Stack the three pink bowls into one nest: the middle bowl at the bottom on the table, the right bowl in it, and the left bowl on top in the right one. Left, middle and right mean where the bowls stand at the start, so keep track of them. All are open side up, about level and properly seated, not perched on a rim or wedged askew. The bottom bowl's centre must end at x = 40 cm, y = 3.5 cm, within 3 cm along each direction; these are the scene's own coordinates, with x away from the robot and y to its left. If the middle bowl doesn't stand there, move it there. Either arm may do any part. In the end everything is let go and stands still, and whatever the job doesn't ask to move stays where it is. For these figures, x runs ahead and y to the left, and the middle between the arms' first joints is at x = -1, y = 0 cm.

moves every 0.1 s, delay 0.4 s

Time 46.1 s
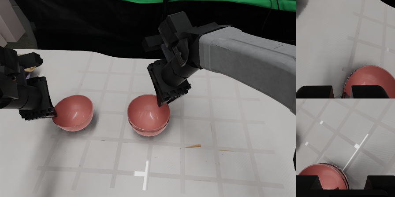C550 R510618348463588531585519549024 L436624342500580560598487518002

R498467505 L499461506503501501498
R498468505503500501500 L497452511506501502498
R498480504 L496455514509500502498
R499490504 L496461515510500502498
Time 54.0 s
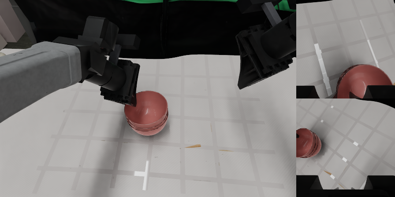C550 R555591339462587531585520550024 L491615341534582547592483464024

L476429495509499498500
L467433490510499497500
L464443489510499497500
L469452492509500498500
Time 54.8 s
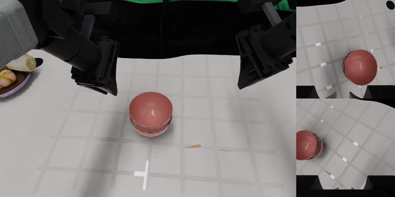C550 R555591339462587531585520550024 L481592333532584544592482466024

L496480505506500499500
L496480506506500499500
L496482505506500499500
L497487502504500499500
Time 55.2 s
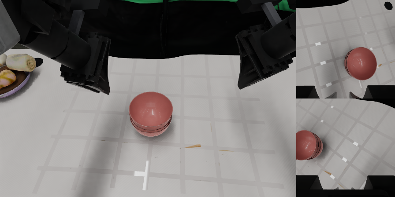C550 R555591339462587531585520550024 L479589331533583544592482465024

L498493500
L500498501
L500501500
hold
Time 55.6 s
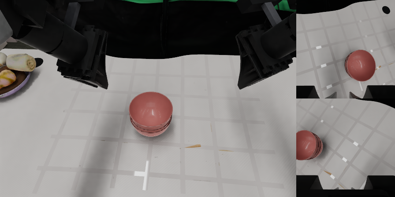C550 R555591339462587531585520550024 L478585332534581547592483464024

hold
hold
hold
hold
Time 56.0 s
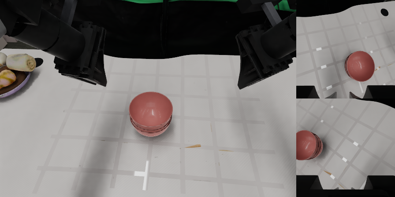C550 R555591339462587531585520550024 L478584332534580549591483463024

hold
hold
hold
hold
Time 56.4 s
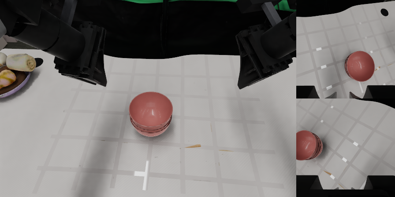C550 R555591339462587531585520550024 L478584332535580549591483463024

hold
hold
hold
hold
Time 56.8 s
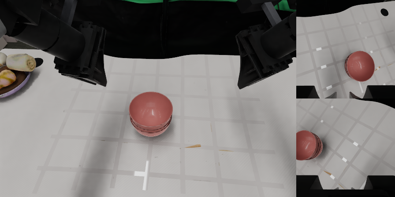C550 R555591339462587531585520550024 L478584332535580549591483463024

done
